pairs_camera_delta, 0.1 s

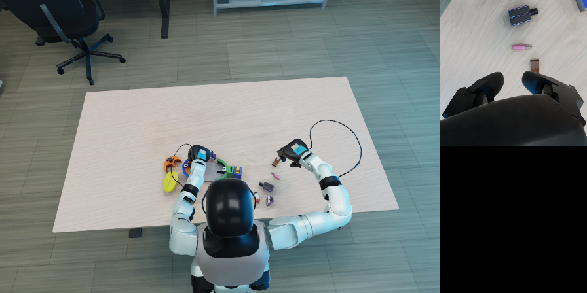R 274 63 1016, 2 48 88, -75 -57 33, 23, tips -11 67 126, -10 97 124, -47 42 56. L -106 65 1176, -31 31 90, 45 -79 43, 0, tips 8 76 123, 7 82 124, 46 40 54. Camera 1105, -2 -47 -88

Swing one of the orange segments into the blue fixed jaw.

R: position x=-2 y=+1 z=-2 rotation rx=-0.1 ry=-0.6 rz=-1.1 grip=+3 thumb thumb_x=+0 thumb_y=+0 thumb_z=+0 index index_x=+0 index_y=+0 index_z=+0 middle middle_x=+0 middle_y=+0 middle_z=+0 | L: position x=+1 y=-2 z=-1 rotation rx=+0.8 ry=-0.1 rz=+0.1 thumb thumb_x=+0 thumb_y=+1 thumb_z=+0 index index_x=+0 index_y=+1 index_z=+0
